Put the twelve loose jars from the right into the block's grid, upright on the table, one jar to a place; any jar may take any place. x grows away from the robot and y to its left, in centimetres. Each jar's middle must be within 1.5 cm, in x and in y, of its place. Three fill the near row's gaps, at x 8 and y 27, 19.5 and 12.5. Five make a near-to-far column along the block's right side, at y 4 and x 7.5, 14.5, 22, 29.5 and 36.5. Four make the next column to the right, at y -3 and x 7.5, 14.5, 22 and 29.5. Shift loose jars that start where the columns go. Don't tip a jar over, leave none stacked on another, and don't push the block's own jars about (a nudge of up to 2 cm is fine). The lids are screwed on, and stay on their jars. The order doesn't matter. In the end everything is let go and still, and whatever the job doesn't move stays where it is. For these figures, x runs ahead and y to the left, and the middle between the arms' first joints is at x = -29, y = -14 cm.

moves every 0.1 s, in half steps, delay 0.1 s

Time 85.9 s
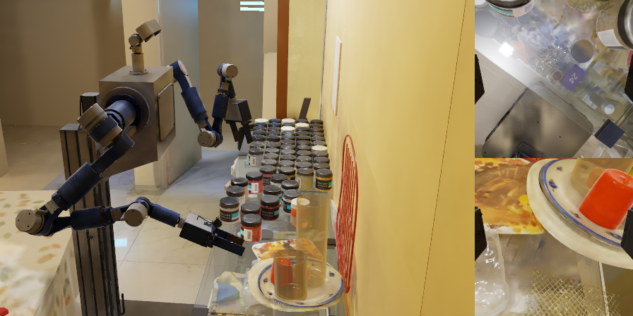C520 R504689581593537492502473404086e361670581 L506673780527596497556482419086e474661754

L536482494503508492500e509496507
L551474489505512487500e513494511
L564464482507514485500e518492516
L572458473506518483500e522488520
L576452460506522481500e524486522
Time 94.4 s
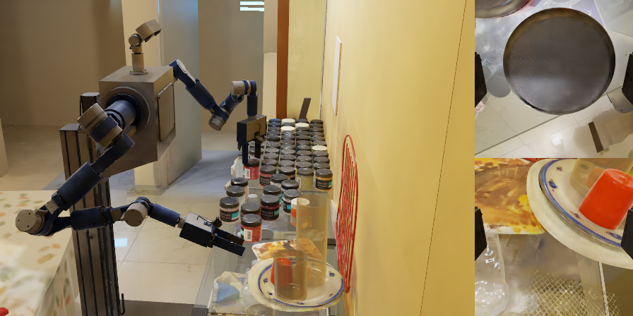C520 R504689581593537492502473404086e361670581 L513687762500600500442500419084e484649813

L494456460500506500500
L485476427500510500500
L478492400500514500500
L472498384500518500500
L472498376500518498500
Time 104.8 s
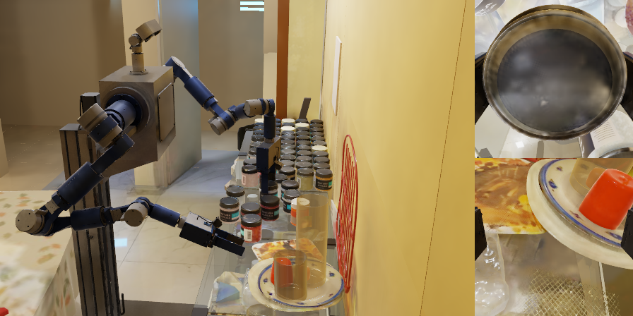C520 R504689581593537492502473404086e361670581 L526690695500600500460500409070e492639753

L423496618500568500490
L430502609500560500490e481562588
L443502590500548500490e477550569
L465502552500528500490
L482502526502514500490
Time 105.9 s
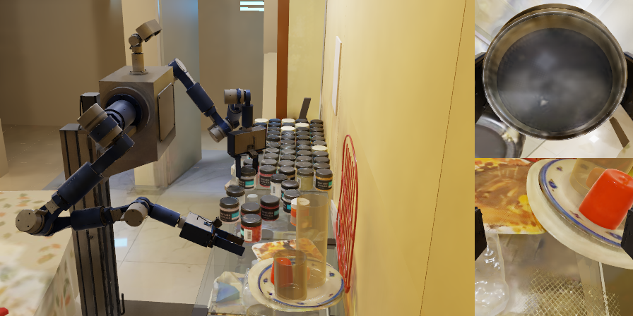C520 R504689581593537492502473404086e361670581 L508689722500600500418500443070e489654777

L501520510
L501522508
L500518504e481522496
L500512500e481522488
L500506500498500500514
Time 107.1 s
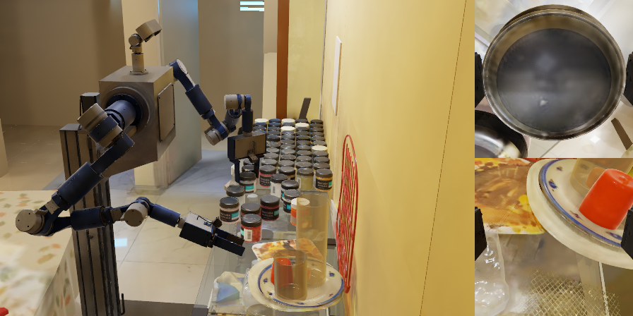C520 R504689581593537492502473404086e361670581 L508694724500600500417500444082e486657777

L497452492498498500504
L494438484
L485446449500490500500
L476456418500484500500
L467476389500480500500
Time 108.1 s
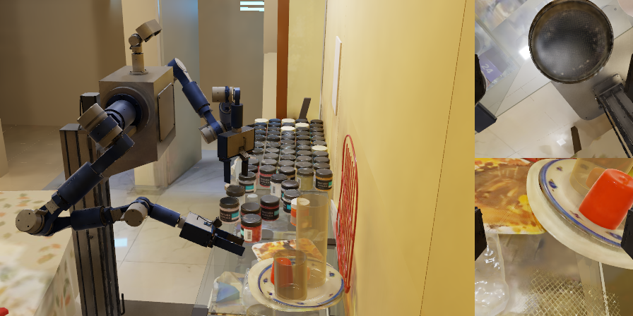C520 R504689581593537492502473404086e361670581 L496679688500600500434500425086e484646744

L497500490e484506483
hold
hold
hold
L500514500
L500526500
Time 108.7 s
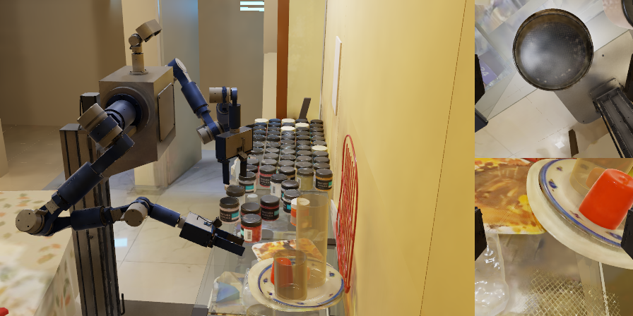C520 R504689581593537492502473404086e361670581 L496680687500600500435500424086e481647741

L500536500498498502500
L502542502
L500542502e476530502
L500542502e472530497
L498536500
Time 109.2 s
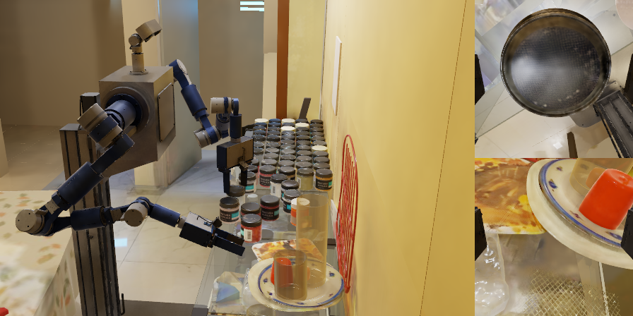C520 R504689581593537492502473404086e361670581 L497691687500600499435499424086e478653743

L498528500
L500514498500502500464
L500506500502500500464e483510490
L500502500500500500481e483508488
L498502500500500500481
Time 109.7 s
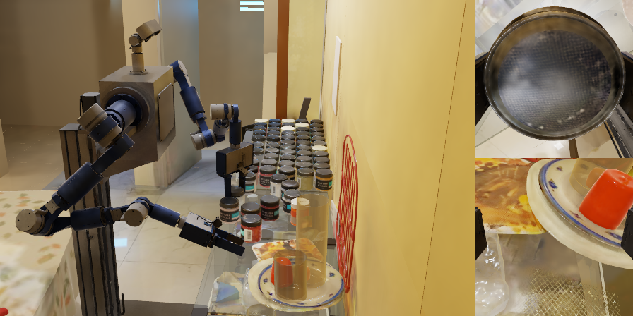C520 R504689581593537492502473404086e361670581 L497694687500600499435500424069e475655743

L500500500500500500481
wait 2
L500486500
L500470500
L500446500
L500426498
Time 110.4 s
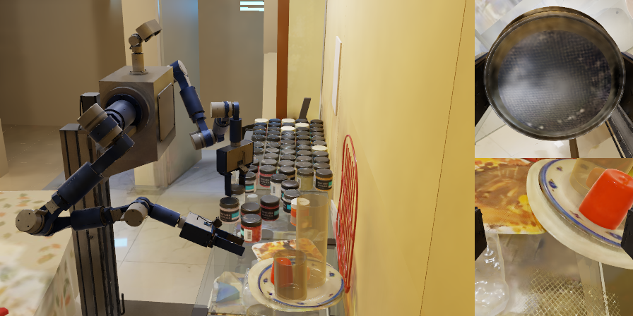C520 R504689581593537492502473404086e361670581 L497690688499600501435500424069e475654741

L500420498e505462465
L502424500e505460467
L504446520500512500490
L508466539500522500490
L515486573500540498490
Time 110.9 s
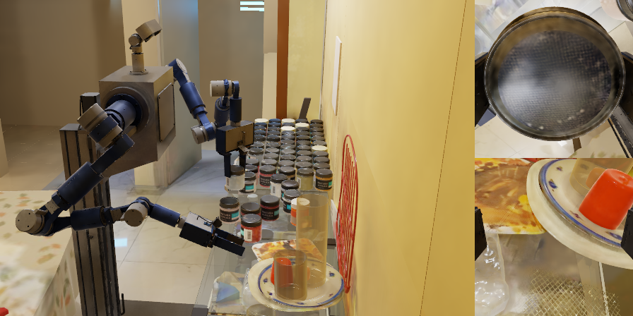C520 R504689581593537492502473404086e361670581 L497672691499600500429499430069e479647739

L522496602500554498490
L526502620500560500490e553514611
L528500624500562500490e559502631
L529500630502564500490
L529500630502564500490
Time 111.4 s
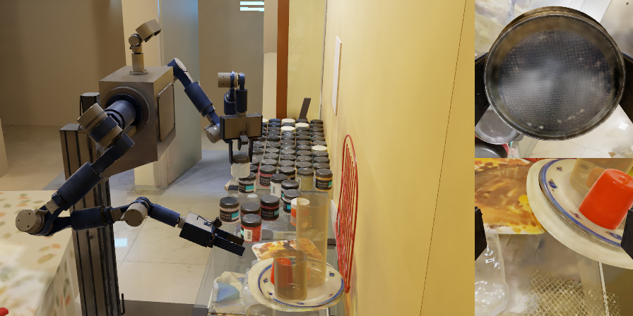C520 R504689581593537492502473404086e361670581 L503672718499600499404499474069e488649761

L527500628500564500490e529480654
L527500628500564498490e521468667
L529500632500564498490
L529500630500562500490
L527500628502562500490
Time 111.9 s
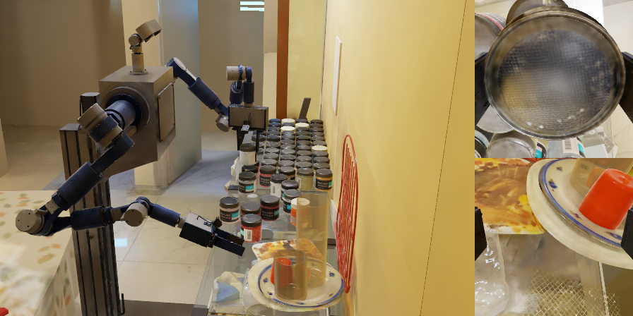C520 R504689581593537492502473404086e361670581 L511672755500600499409501541069e491644801

L525500626502562500490e462466626
L521500606500550500490e462468606
L517500591500540500490
L511500553500526500490
L505500528500510500490
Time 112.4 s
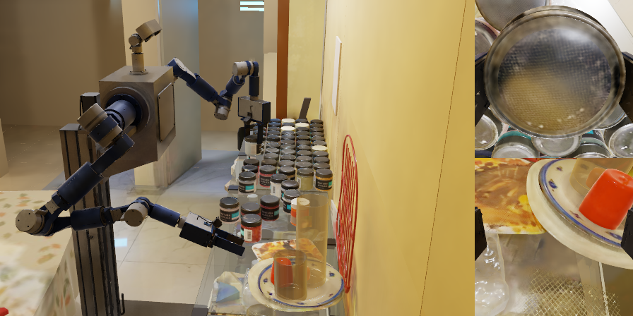C520 R504689581593537492502473404086e361670581 L516672779500600499434501575069e484639823

L501500508
hold
hold
hold
L502510500
L502520500
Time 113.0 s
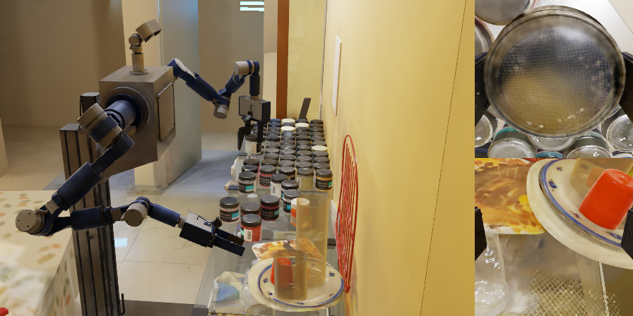C520 R504689581593537492502473404086e361670581 L516672781500600499436501577069e482638826

L500544500
L500562500
L498570500
L498572500
L498556500
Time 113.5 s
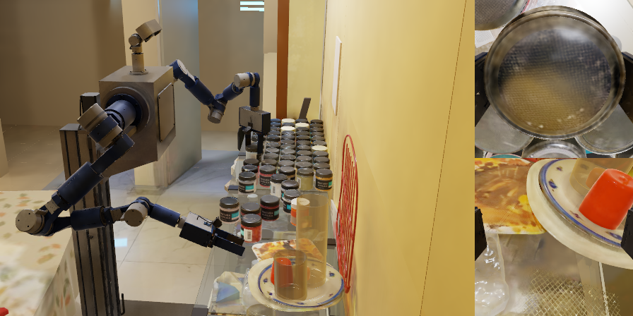C520 R504689581593537492502473404086e361670581 L516686780500600498436501577069e477644827

L498540500
L500524502
L500512502
L500506500502500500514
L500502500502502500511
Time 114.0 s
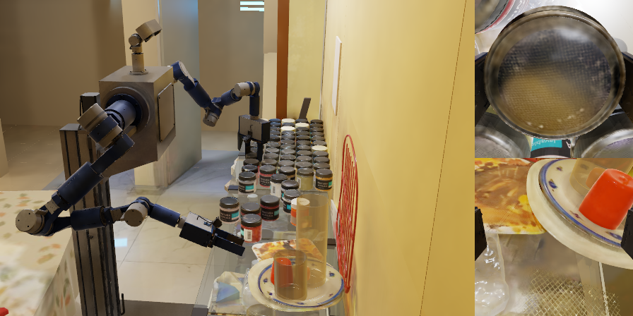C520 R504689581593537492502473404086e361670581 L516694781500600499436501577075e474648828

hold
hold
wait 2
L500486500
L500472500
L502452498500498500506
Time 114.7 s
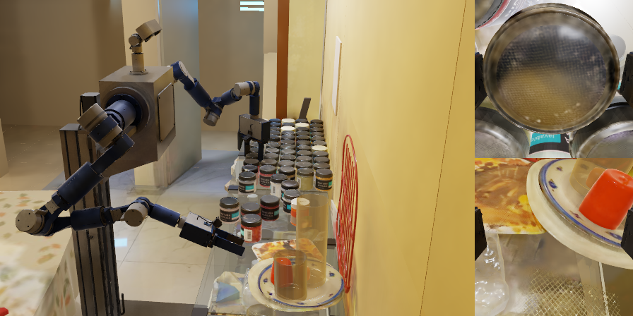C520 R504689581593537492502473404086e361670581 L516692781500600500437500577080e475647827

L502440498500498500506
L508446477498490500500
L514458460496480502500
L527478427492462505500
L536492400491448507500
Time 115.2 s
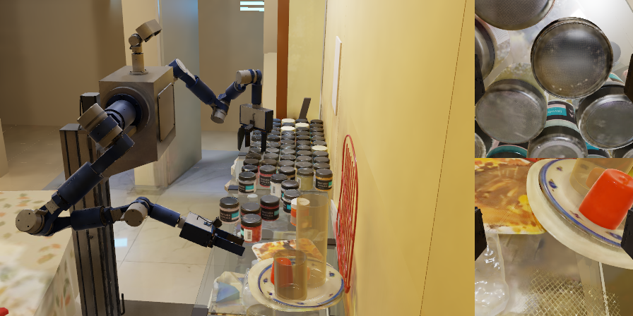C520 R504689581593537492502473404086e361670581 L519680773498600497424500565085e484643819

L543496381489442507500
L544498377486438505500
L544498375486438503500
L544498377486438503500e522500419
L544498377486438499500e516500422
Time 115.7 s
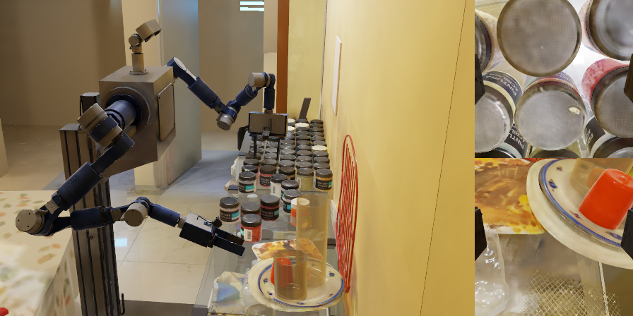C520 R504689581593537492502473404086e361670581 L529680745497599485402500517085e492645798

L546498379486438497500
L538498396488448499500
L530498415490458499500
L517498448494474499500
L507498473496490498500
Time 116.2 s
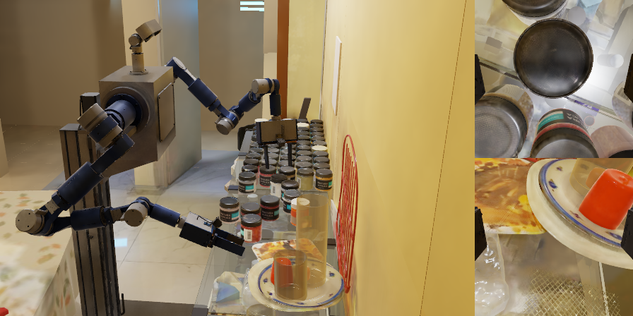C520 R504689581593537492502473404086e361670581 L539679719507597476405500470085e494646780

L503500490
hold
hold
hold
L500514500
L500526500
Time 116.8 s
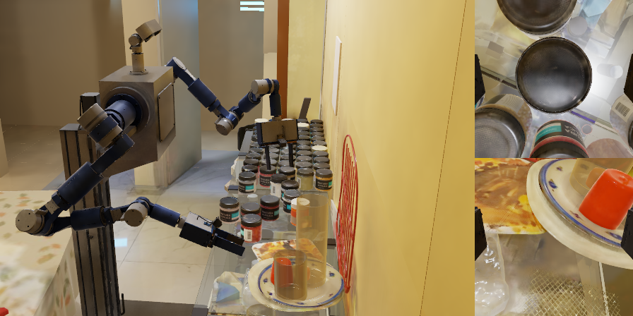C520 R504689581593537492502473404086e361670581 L540679716509596475406500467085e494646779

L500538500
L500542500
L500544502
L500542502
L498536500
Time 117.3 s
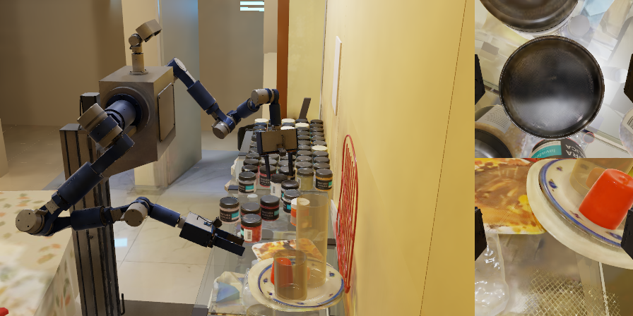C520 R504689581593537492502473404086e361670581 L540690716509596474406500467085e491651780

L498530500
L500516500502500500464
L500506500502500500464
L500500500500500500480
L500500502500500500480
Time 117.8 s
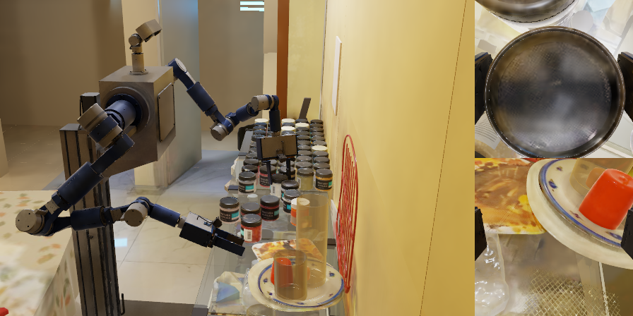C520 R504689581593537492502473404086e361670581 L540694716509596475406500467070e490652780

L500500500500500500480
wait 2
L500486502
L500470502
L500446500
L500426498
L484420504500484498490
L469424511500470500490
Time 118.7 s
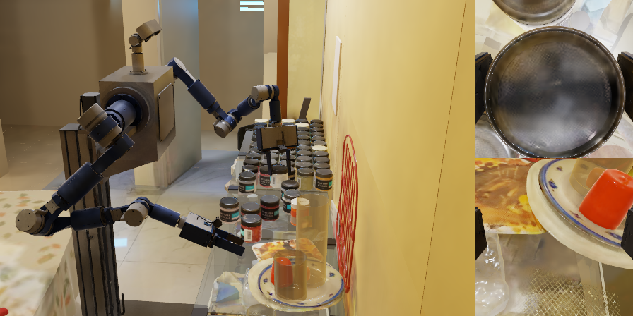C520 R504689581593537492502473404086e361670581 L538681718510597477408500461070e492649778

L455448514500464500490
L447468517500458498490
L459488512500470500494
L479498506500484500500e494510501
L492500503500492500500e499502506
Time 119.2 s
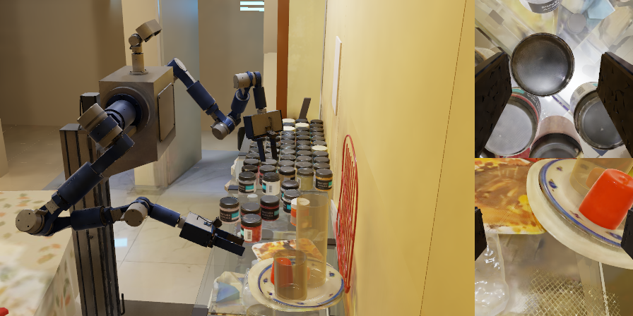C520 R504689581593537492502473404086e361670581 L528672720516597480422500437050e491650775

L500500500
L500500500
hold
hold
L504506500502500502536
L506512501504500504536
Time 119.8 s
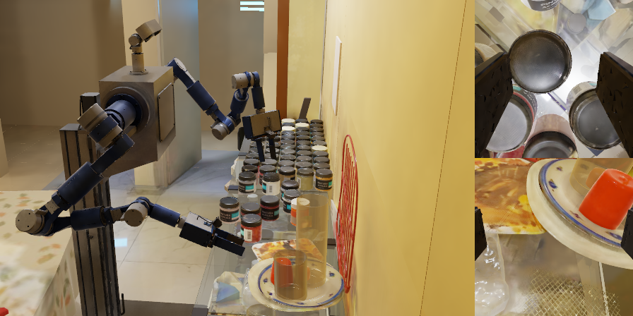C520 R504689581593537492502473404086e361670581 L528672720516597481423500436060e491650775

L514526503509500507515
L522538502513502511500
L518528502509502509500
L512516501505500506500
L504506500
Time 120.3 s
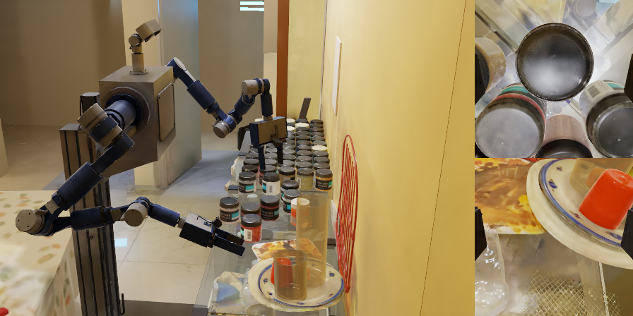C520 R504689581593537492502473404086e361670581 L533680722509599489423500436086e492648775

hold
hold
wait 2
L500514498
L500526498
L500536498
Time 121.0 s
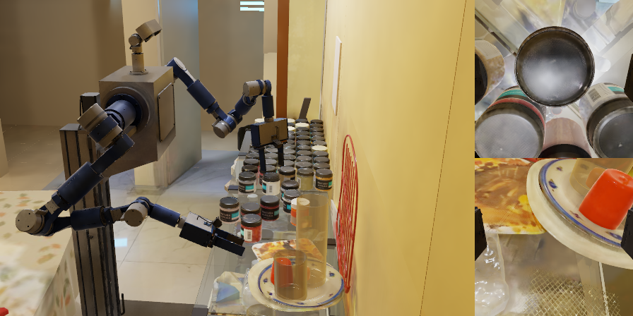C520 R504689581593537492502473404086e361670581 L533681721509599488423499436086e492648775

L500542498
L500544498
L498542500
L498534500
L500528500
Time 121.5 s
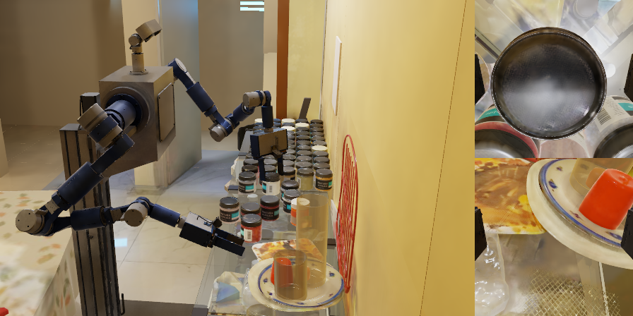C520 R504689581593537492502473404086e361670581 L532692720509599488423499437086e489653776

L500516500502500500463
L500506502502500500463
L500502500500500500481
L500502500500500500481
L500500500500500500481
hold
L492494499
L483486496
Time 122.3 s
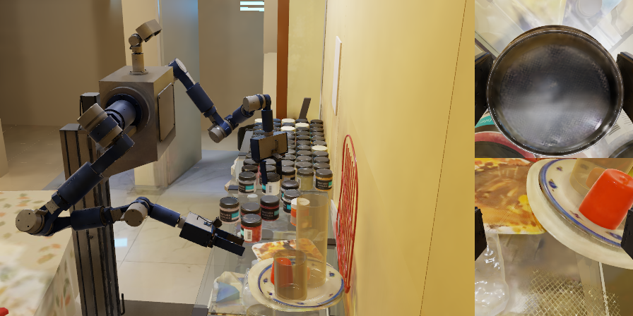C520 R504689581593537492502473404086e361670581 L533694720509599489423500436069e488654777

L479484494
L481484494
L490490497
L498498498
L500500500
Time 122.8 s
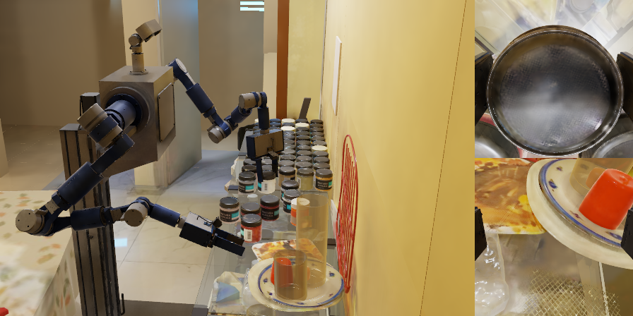C520 R504689581593537492502473404086e361670581 L529691720508599490423500437069e488655776

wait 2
L498504502
L496508504
L496510504
L497512506
L498510504
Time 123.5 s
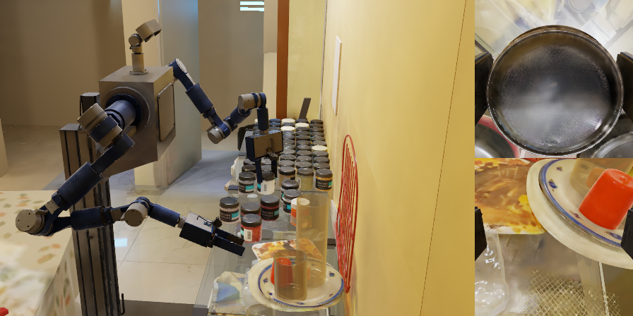C520 R504689581593537492502473404086e361670581 L528693720509599489423500437069e487656776

L500506502
L500502500500500500514
L500502500500500500511
hold
hold
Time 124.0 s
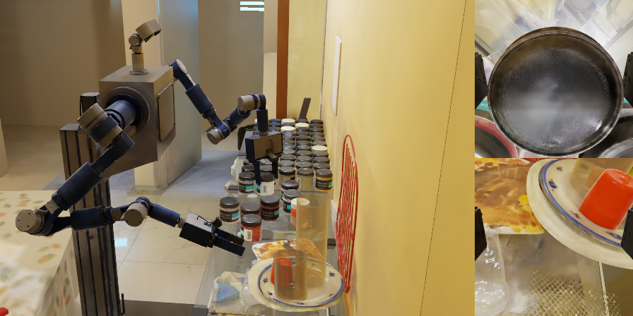C520 R504689581593537492502473404086e361670581 L528694720509599489423500437081e487656777

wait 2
L500486500
L500470500
L500452498500500500506
L500440498500500500506
L488446481
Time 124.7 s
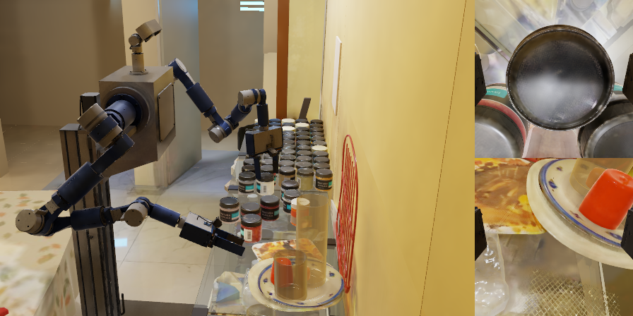C520 R504689581593537492502473404086e361670581 L528687721509599490423500436084e489654774

L478458464
L457478432502500504500
L443494409505500506500
L431498394504502504500
L429498390506502503500
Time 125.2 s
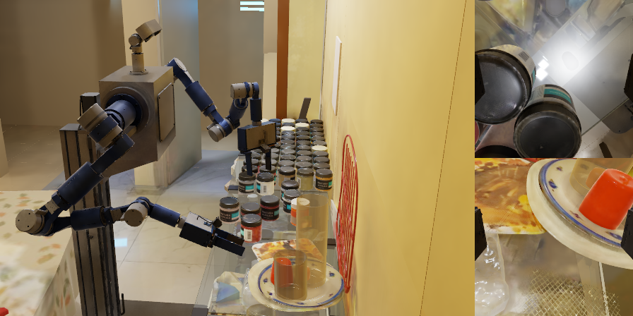C520 R504689581593537492502473404086e361670581 L516680702506599492423500436086e488648757

L427498389507502505500
L427498389505502506500
L427498389504500504500
L429496388504500504500
L438496406504502504500
